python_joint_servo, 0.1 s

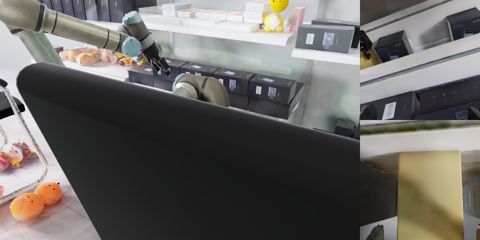R joints 98 -6 116 -276 -106 4, 547 -88 232, 97 -13 -23, 14 99 1, 87. L joints 64 -111 133 -142 -87 -5, 449 168 584, 47 -17 -87, 35 94 0, 87. Camera -645 -671 1012, 74 50 -45, 56 -83 0
right.servo_j([1.719, -0.106, 2.017, -4.826, -1.855, 0.078])
right.gripper.move(0.087)
left.servo_j([1.109, -1.943, 2.326, -2.485, -1.524, -0.086])
left.gripper.move(0.087)

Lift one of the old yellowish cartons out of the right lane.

right.servo_j([1.716, -0.113, 2.007, -4.809, -1.852, 0.078])
right.gripper.move(0.058)
left.gripper.move(0.088)
